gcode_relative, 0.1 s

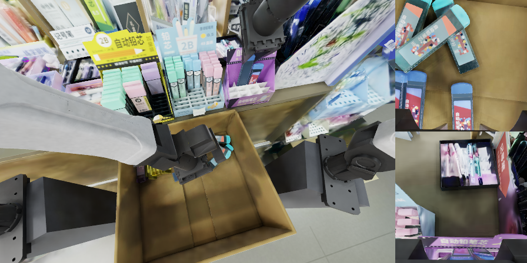R 293 -217 269, 59 1 -81, 5 -100 3, 27. L 78 -6 28, 5 -32 -95, -98 -21 2, 46. Camera -42 -28 519, 48 -7 -88, -14 -99 0

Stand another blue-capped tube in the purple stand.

T1 G91 G1 X0.0 Y0.0 Z0.0 A0.0 B0.0 C0.0 S16.8
T2 G91 G1 X0.0 Y-0.1 Z-2.5 A-0.1 B0.1 C0.1 S47.6
